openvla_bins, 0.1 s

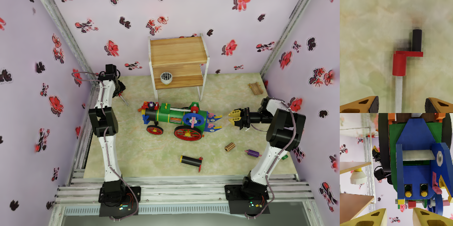R 314 24 932, -96 1 29, -16 84 -53, 21. L -324 -134 1129, -11 12 99, 77 -62 16, 41. Camera 961, -2 -53 -85

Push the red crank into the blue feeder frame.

128 128 128 128 128 128 57 128 127 128 128 128 128 112
